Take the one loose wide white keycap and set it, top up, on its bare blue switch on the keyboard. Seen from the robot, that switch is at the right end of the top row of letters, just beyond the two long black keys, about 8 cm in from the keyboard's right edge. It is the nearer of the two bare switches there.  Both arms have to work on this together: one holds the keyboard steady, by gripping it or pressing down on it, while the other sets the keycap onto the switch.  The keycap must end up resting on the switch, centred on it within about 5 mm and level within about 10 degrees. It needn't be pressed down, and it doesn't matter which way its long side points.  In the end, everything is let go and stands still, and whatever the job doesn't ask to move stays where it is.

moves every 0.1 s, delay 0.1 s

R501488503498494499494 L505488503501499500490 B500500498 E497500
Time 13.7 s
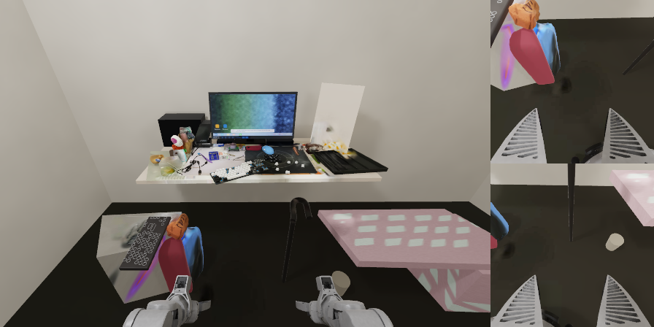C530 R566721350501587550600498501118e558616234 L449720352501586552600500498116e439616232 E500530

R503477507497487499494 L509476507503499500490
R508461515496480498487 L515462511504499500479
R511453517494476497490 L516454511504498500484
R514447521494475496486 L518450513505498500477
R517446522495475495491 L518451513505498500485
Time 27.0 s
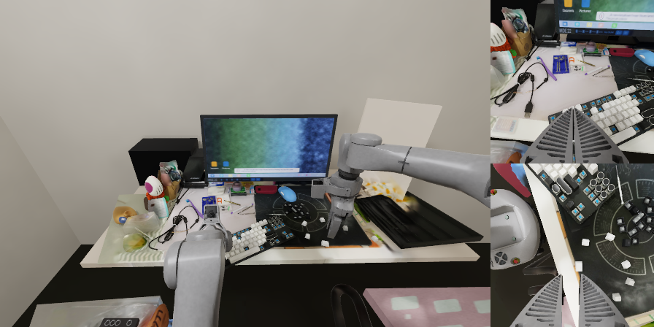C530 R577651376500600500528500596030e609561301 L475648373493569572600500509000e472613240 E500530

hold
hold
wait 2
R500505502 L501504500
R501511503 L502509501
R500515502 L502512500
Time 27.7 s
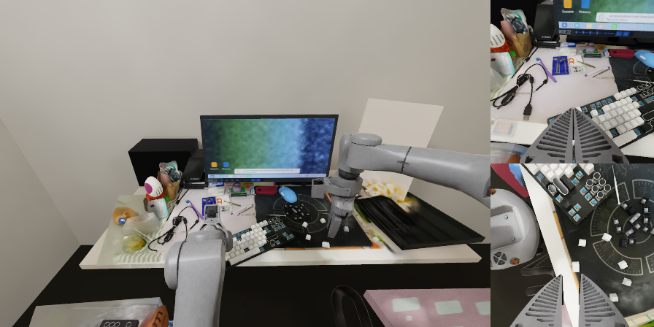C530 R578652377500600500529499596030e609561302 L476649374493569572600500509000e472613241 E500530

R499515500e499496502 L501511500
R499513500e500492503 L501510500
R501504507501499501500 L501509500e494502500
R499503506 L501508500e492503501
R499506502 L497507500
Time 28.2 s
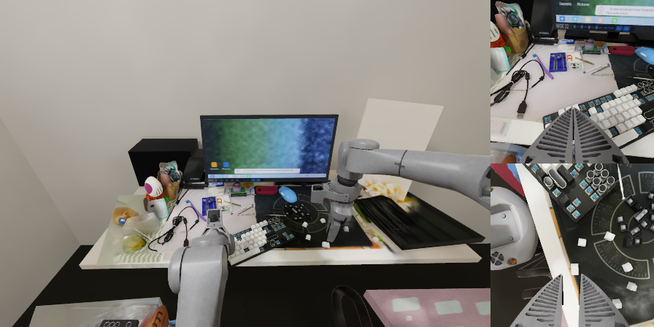C530 R579657378500600500528500596030e609561303 L477653374494569572600499509000e472613239 E500530

R498508501e498493504 L499506501
R499509500e499492504 L500506500
R500501507 L500506499
R499502505 L499506499e492502502
R499505501 L499506499e490503503
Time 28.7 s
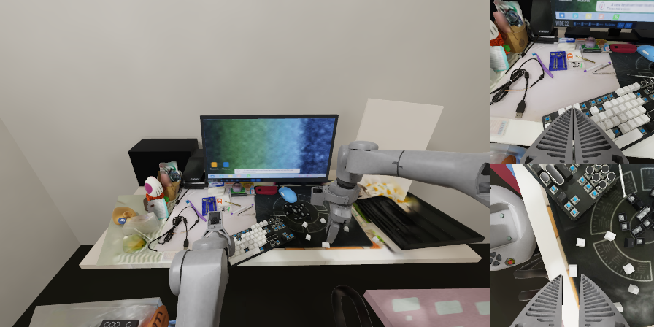C530 R579661379499600500528500596030e608559303 L478656374494569572600499509000e470614239 E500530

R498506500500499500500 L497505500
R498507498e499494503 L499504500
R499506498e499493503 L499503501
R499498506 L499503500e493502504
R498500504 L499503500e491502504
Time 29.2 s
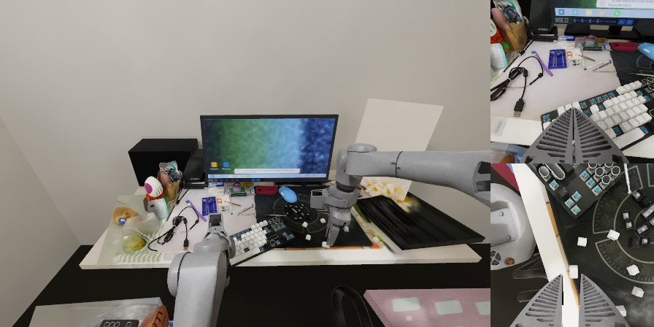C530 R579663379500600500527500596030e608558304 L478657375494569572600499509000e468615239 E500530

R498502501 L497502500
R499503500 L498502500
R499504500 L499503500
R498505499e498496503 L499503500
R498505499e498495503 L499503500e491502504
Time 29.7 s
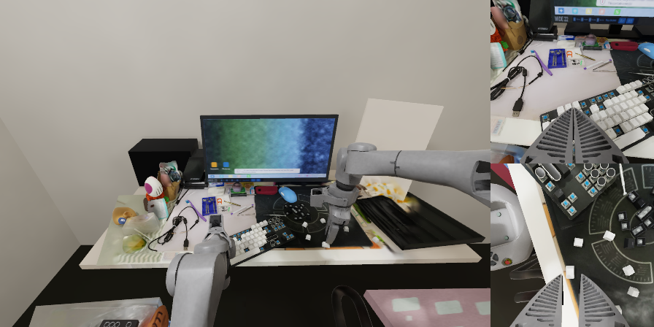C530 R580665378500600499527501596030e607558305 L477658375494569572600500509000e466615239 E500530

R499499504 L499503499e489502505
R498500503 L496503500
R499503501 L498503500
R499504500 L499502500
R499503499 Le493501505
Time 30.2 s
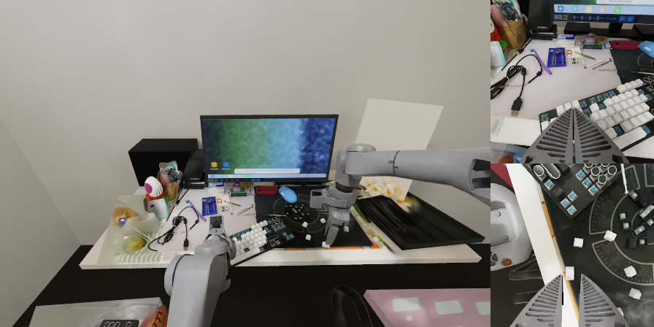C530 R580665380500600500527500596030e607557305 L478659375494569572600499509000e463616239 E500530

R498503498 Le493501505
R498503498 L496501500
R498503497
R498503497
R499502498
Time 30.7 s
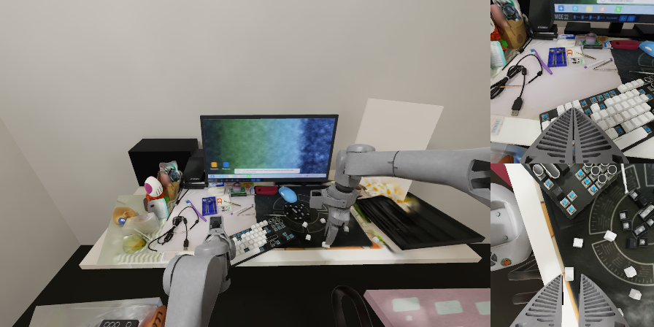C530 R580666380500600500527500596030e607557305 L477660375493569572600500509000e462616240 E500530

hold
hold
hold
hold
R499501500
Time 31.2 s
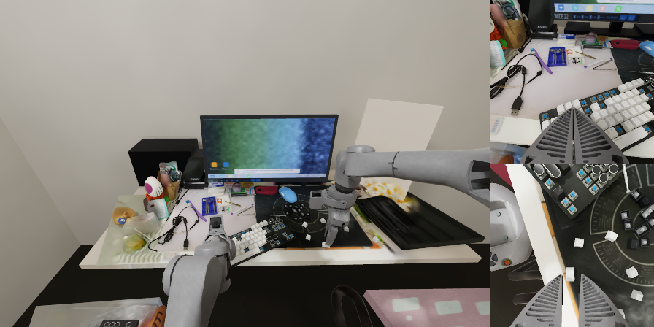C530 R579666380499600500527500596030e607558305 L477660375493569572600500509000e461616240 E500530

R499502500500499500500
R499502500
R501502500
R501503500
R501503500500499499500
hold
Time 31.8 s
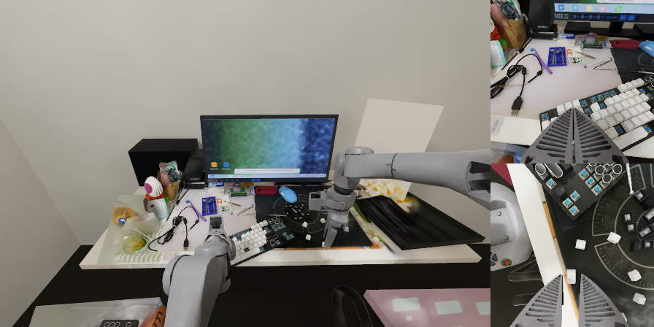C530 R578667379499600500526500597030e606558305 L477660375493569572600500509000e461616240 E500530

R502501501
R503502501
R503503501e499496502
R503502501e499496502
R500497506
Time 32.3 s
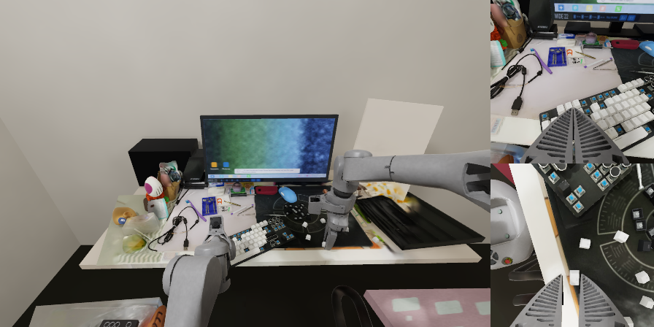C530 R579670378500600499525501597030e606558305 L477660375493569572600500509000e461616240 E500530

R500498506
R500498505
R500499503
R500501503
R500502502
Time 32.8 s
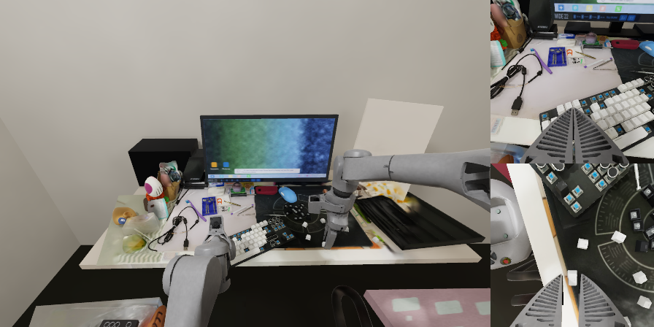C530 R579670379500600499525501597030e606558306 L477660375493569572600500509000e461616240 E500530

R500502502
R500501502
R500500502500501500495
R500499502500501500495
R500498501500500501495
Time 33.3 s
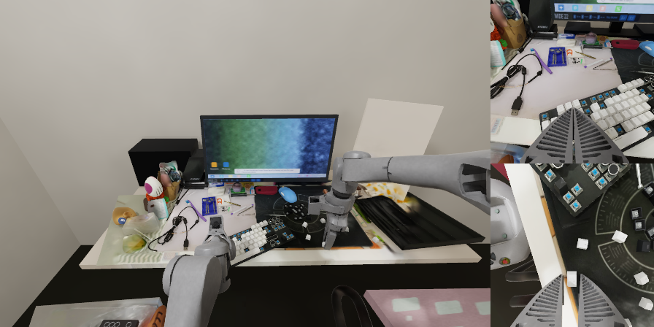C530 R579671379500600499525501597025e605559306 L477660375493569572600500509000e461616240 E500530

R500498501500500501495
R501498501500501500495
R501499500500501500495
R500499500500500500495
R500500500500500500495
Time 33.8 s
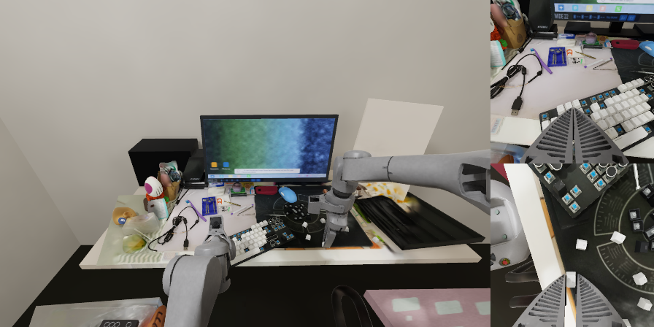C530 R579671379500600499525501597016e605559306 L477660375493569572600500509000e461616240 E500530

R501500500500500500495
R501500500500500500495
R500500500500500500495
R500500500500500500495
R500500500500500500508
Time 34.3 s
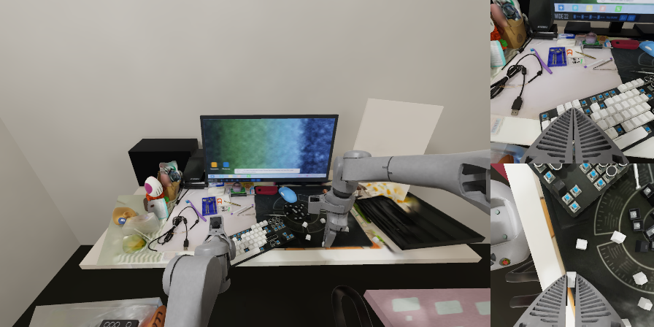C530 R579671379500600499526501597014e605559306 L477660375493569572600500509000e461616240 E500530

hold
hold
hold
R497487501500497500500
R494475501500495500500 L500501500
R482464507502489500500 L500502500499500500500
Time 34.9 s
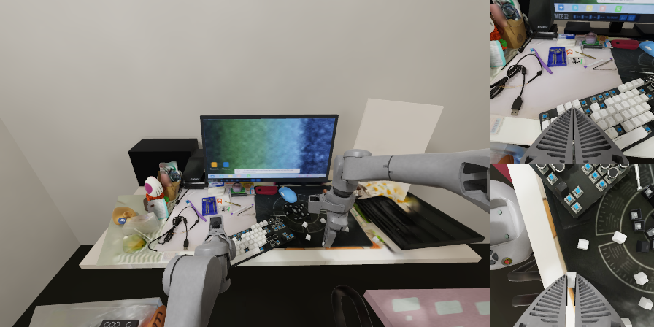C530 R578667379499600498523502597014e604557307 L477660375493569572600500509000e461616240 E500530

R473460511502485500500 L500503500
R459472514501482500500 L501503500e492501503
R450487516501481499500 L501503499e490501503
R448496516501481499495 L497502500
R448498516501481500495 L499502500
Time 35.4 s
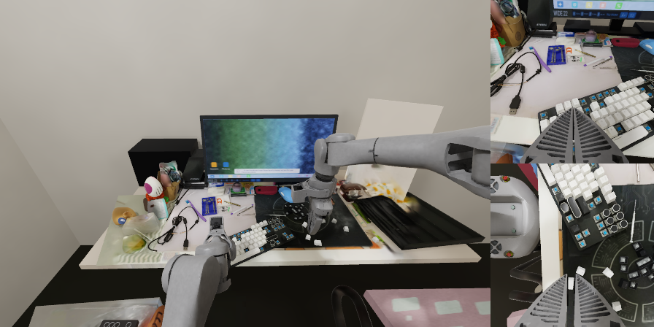C530 R558657385500600499495501600006e598552312 L477661375494570571600500509000e459616241 E500530

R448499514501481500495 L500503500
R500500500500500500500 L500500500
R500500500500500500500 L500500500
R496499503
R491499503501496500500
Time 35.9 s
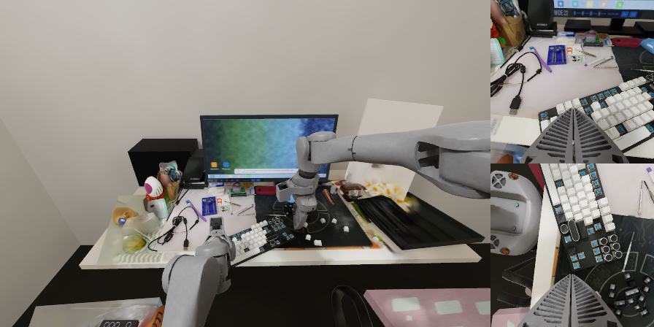C530 R548657387499600499482501598000e590553316 L477662375493570571600500509000e459617241 E500530

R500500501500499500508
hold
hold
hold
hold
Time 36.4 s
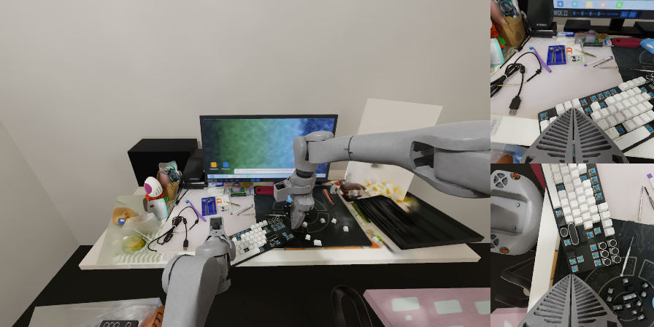C530 R548657388499600499482501598000e591553315 L477662375493570571600500509000e459617241 E500530

R510499497501503499521
R521499494501507499521
R536498492501512500522
R544498489500514500512
R545506489500514500506e527493486
R541513490500514500500e522497487
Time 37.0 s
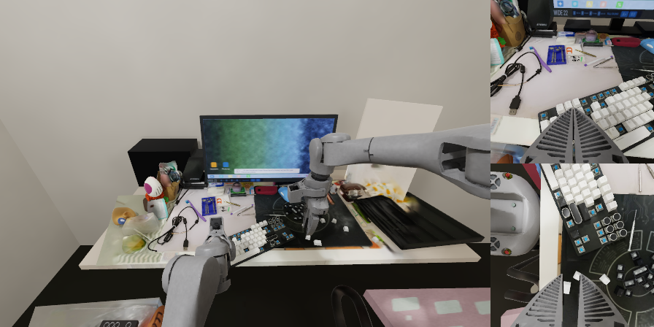C530 R564659383500600500499500600029e599552311 L477662375493570571600500509000e459617241 E500530

R527517495501509500500
R514523496500505500500
R505518494
R502507497
hold
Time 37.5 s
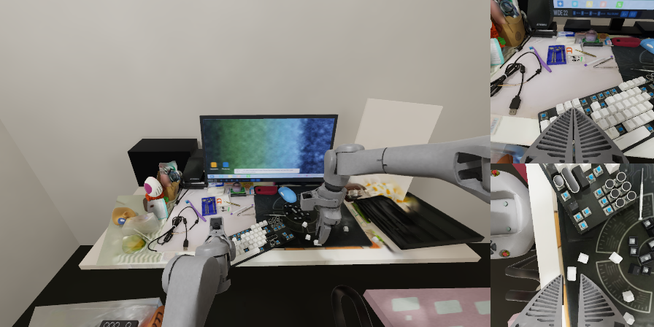C530 R572666381500600500508500600029e603554308 L477662375493570571600500509000e459617241 E500530

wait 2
R499502499
R499503500
R499503500
R499502501
R499503501
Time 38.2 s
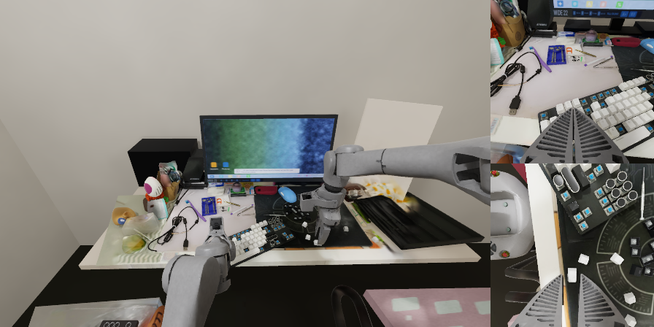C530 R572667381500600500508500600029e603555309 L477662375493570571600500509000e459617241 E500530

R500503501
R499503501500501501500
R499502501
R499502501
R499502501
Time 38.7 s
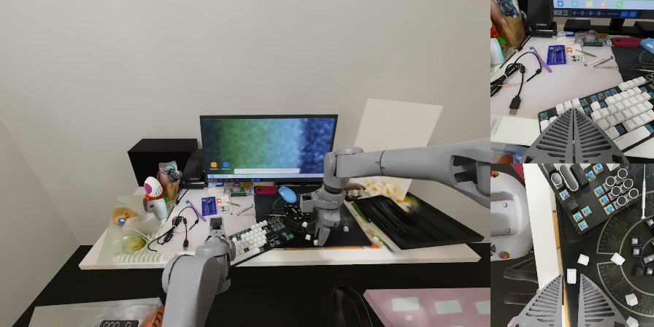C530 R572668381500600500509500600029e603555309 L477662375493570571600500509000e459617241 E500530

R499503501
R499503500
R499502500e498496502
R499502501e498496502
R500498505
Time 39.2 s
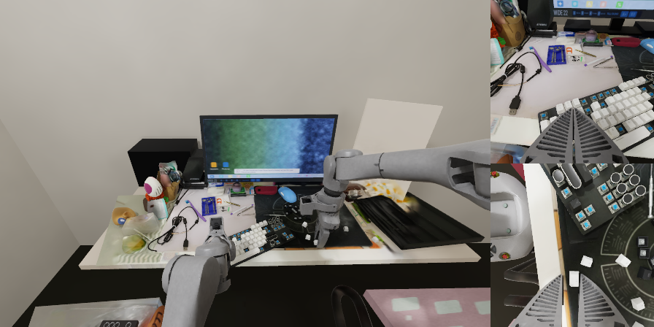C530 R572671380499600499509501600029e602556309 L477662375493570571600500509000e459617241 E500530

R499498504
R500499503
R500501502
R500501502
R500502501
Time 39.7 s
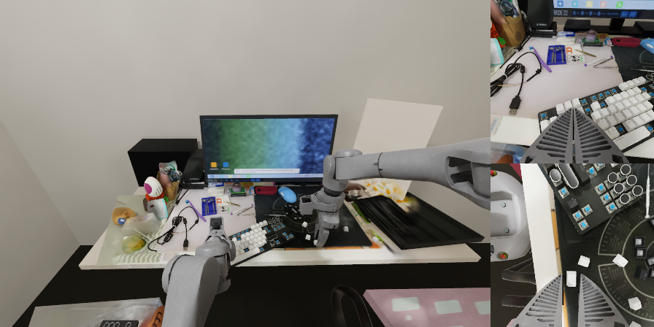C530 R572671382499600500509500600029e602556309 L477662375493570571600500509000e459617241 E500530

R500502500500500500495
R500501500500500500495
R499500500500500500495
R500500500500500500495
R500500500500500500495
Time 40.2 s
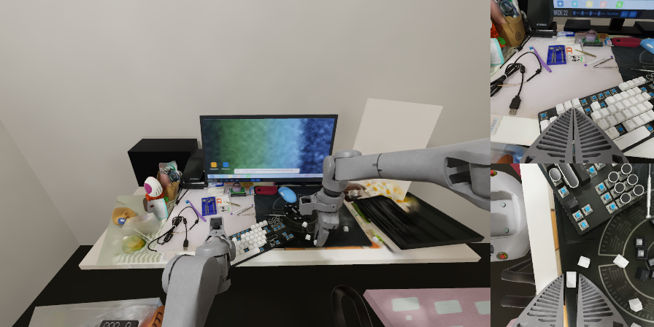C530 R572671382499600500509500600020e602556309 L477662375493570571600500509000e459617241 E500530

R500500500500500500495
R500500500500500500495
R500500500500500500495
R500500500500500500495
R500500500500500500495
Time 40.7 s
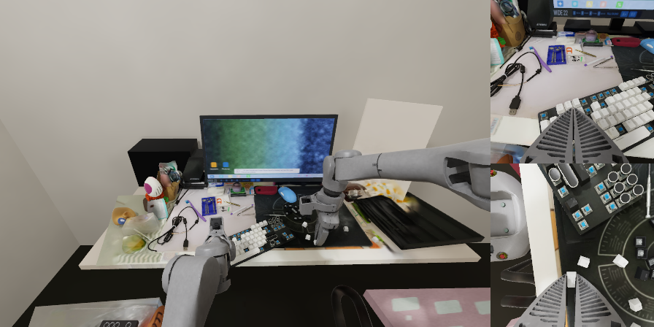C530 R572671382499600500509500600014e601556309 L477662375493570571600500509000e459617241 E500530

R500500500500500500495
R500499500500500500508
hold
hold
hold
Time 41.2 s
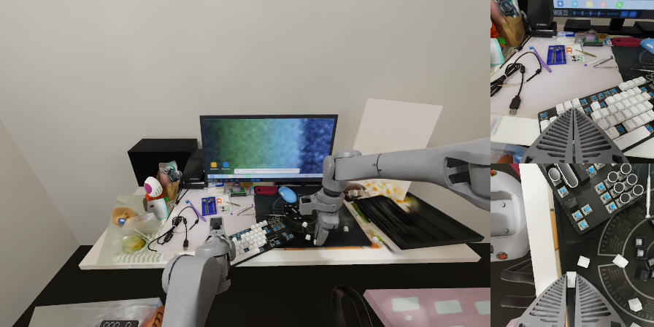C530 R572671382499600499509501600014e601554310 L477662375493570571600500509000e459617241 E500530

R497486500500498500500
R494473501500496499500 L500500500
R481463506501490499500 L500501500
R471460511501486499500 L500502500
R455474514501484500500 L500502500e490501500
R448489517502483500500 L499502499e489501500
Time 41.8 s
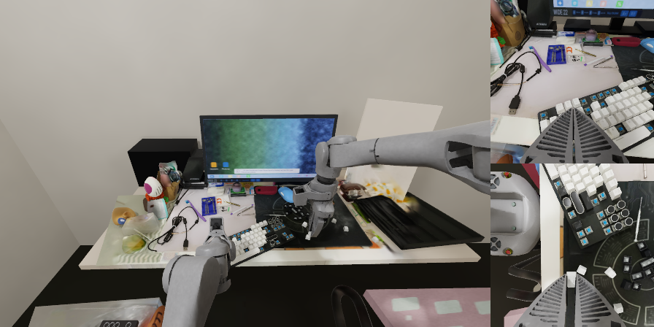C530 R557658385500600499489501599014e594550314 L478662375494570571600499509000e458617241 E500530

R445497517501483500500 L496501500
R444500514500483499500 L498501500
R444503514500482499500 L499502500
R443505513500482500500 L499502499
R456513509500487500500 L499502499e490501500
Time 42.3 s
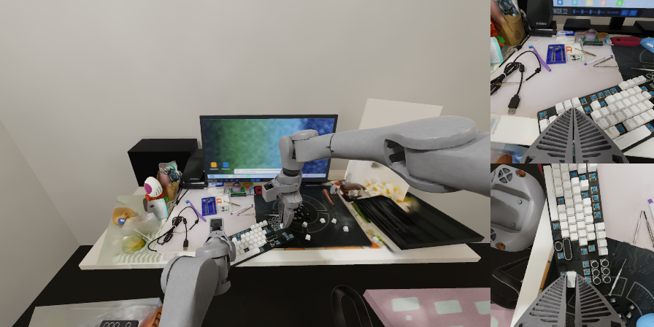C530 R533658393500600500464500593014e576554319 L477663375494570571600500509000e455617241 E500530

R467520505500491500500 L499502499501499500500e488501500
R484515501500495499500 L497500501
R493507498
hold
R502500500e502496501
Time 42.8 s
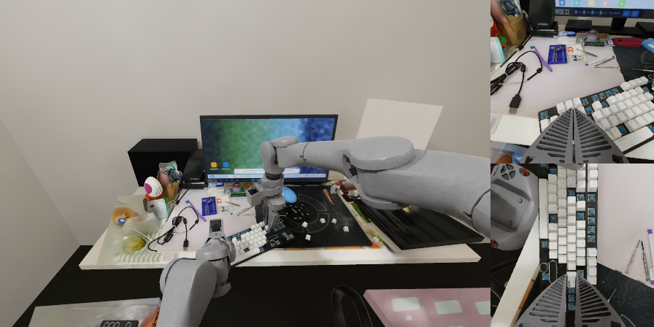C530 R525663393500600499456501590014e562560319 L477663375493569572599499510000e453617241 E500530

R503500500e502496501
R500495505
R500497503
R502500500
hold
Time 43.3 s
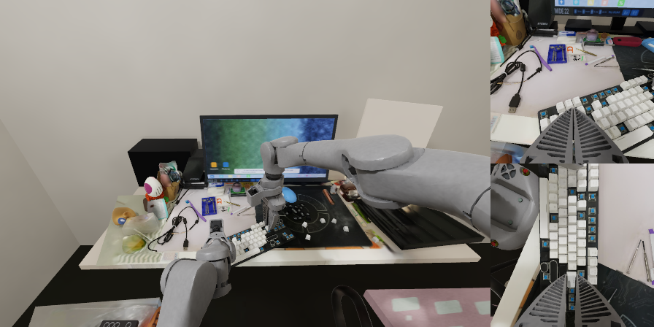C530 R525663394500600500456500590014e562559319 L477663375493569572599500510000e453617241 E500530

hold
hold
hold
hold
hold
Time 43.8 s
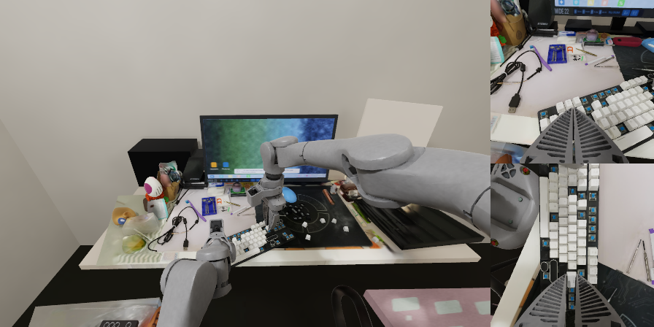C530 R525663394500600500456500590014e562559319 L477663375493569572599500510000e453617241 E500530

hold
L500501500
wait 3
L500506500
L500507500
L500504499
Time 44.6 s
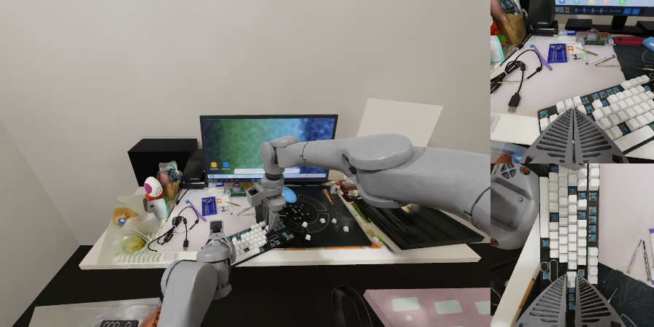C530 R525663394500600500456500590014e562559319 L477665375493569572599500511000e453617241 E500530

L501502500
L501503500
L501504500
L500503499
L500502499
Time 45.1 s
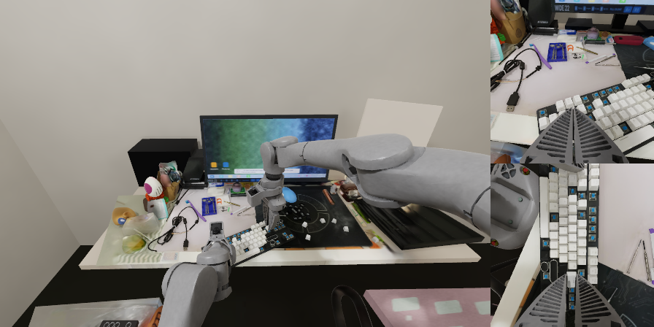C530 R525663394500600500456500590014e562559319 L477666375493569572599499511000e452617240 E500530

L500502499
L500502499
L500502499
L500502499
L500502499
L500502499
R500500501 L500502499
R501501502 L500502499
R501502502500501501500 L500502499
R501503499 L500502499
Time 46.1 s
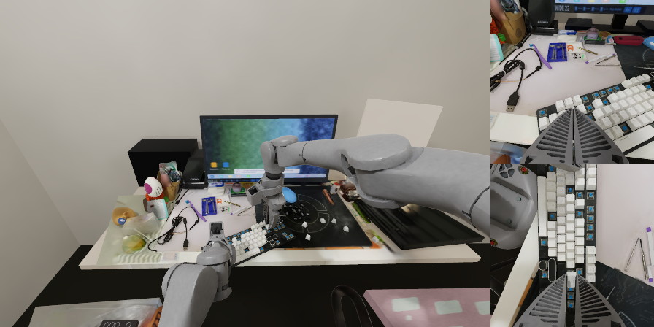C530 R525663395500600501457500590014e561559319 L477666375493569572599499511000e452617240 E500530

R500504498
R499504499
R499505499
R498505499
R498504498
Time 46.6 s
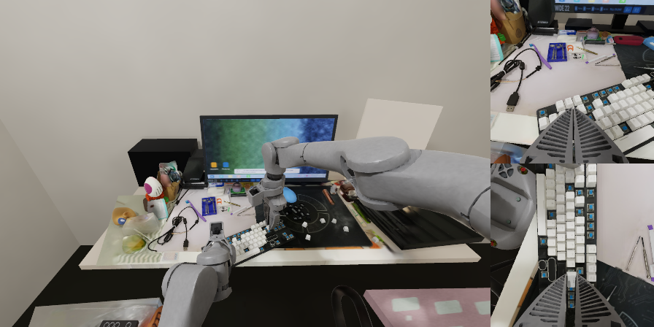C530 R526664395500600500457500590014e561560319 L477666375493569572599499511000e452617240 E500530

R499504498
R499504499
R499504499
R499504499
R500504498
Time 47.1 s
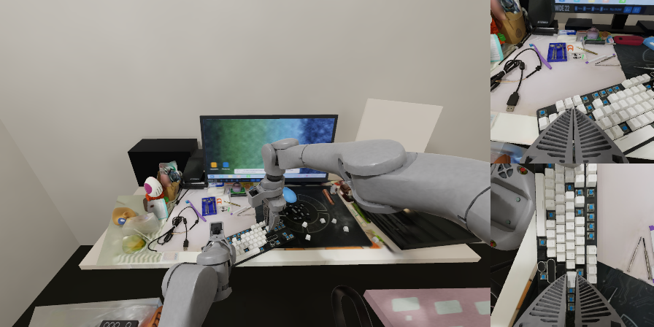C530 R525665395500600500457500590014e560561318 L477666375493569572599499511000e452617240 E500530

R500504498
R500504499e493501499
R500504499e492501499
hold
hold
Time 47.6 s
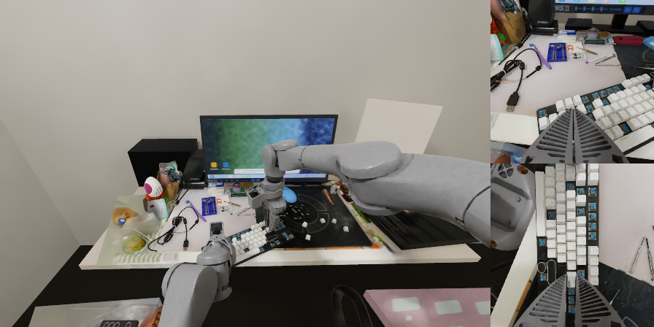C530 R525666394500600500457500590014e559562318 L477666375493569572599499511000e452617240 E500530

hold
hold
hold
hold
hold
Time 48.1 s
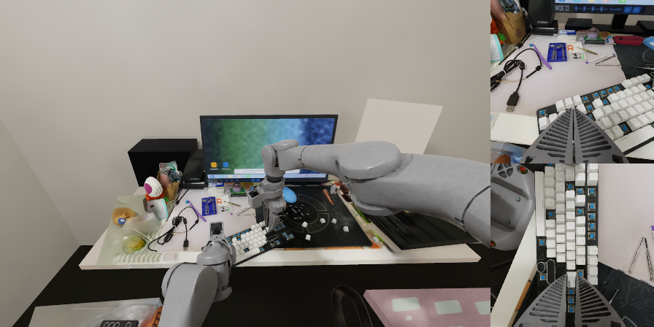C530 R525666395500600500457500590014e559562318 L477666375493569572599499511000e452617240 E500530

R500501499499500500514e495503498
R500501499499500500510e495503498
R497499500500499500505
R498499500
hold
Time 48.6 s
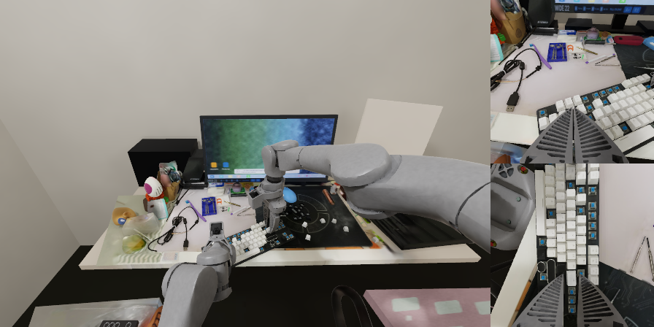C530 R526666395500600500457500590024e557562318 L477666375493569572599499511000e452617240 E500530

R498499499
R499496500
R501493501e507496502
R503486501500501499506 L500494499
R505480499500501499506 L500486499
